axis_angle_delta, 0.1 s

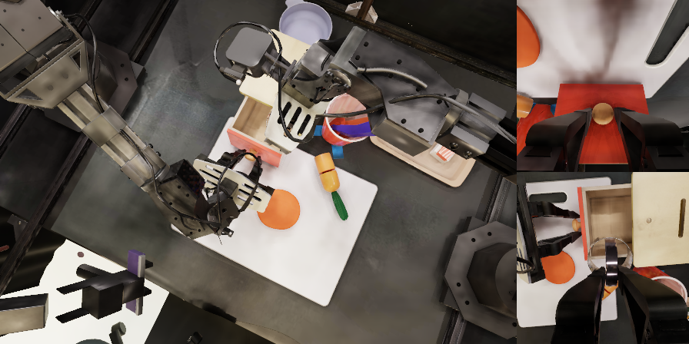R 53 33 209, 2 24 -97, 100 -5 1, 11. L -1 73 57, 67 0 -74, 0 100 0, 24. Camera -137 -9 707, 18 8 -98, 43 -90 0

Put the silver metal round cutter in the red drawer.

right position: 0.9 3.3 -0.4; rotation: 0.44 0.05 0.90 2.2; gripper: 0.0
left rotation: 0.29 -0.96 -0.02 0.1; gripper: 0.0
